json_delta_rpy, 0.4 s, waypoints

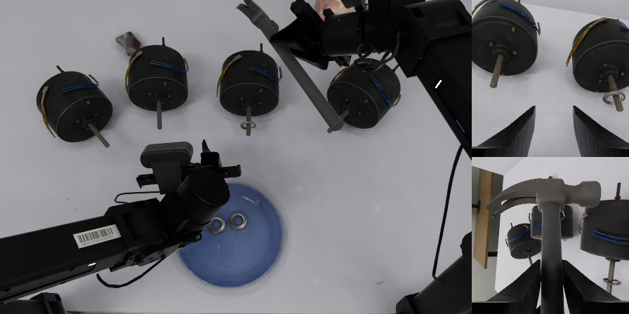R 417 -77 237, 36 77 -53, 8 -59 -80, 20. L 296 70 108, 91 -4 -42, 3 -99 15, 38. Camera -3 -8 701, 43 1 -90, 0 -100 -1

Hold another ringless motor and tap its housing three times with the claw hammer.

{"right": {"position": {"x": 3.4, "y": -131.9, "z": -3.7}, "rotation": {"roll": -18.1, "pitch": -7.6, "yaw": -4.2}, "grip": 0.04}, "left": {"position": {"x": 22.3, "y": -90.9, "z": -22.2}, "rotation": {"roll": 8.8, "pitch": 5.8, "yaw": -3.6}, "grip": 0.66}}
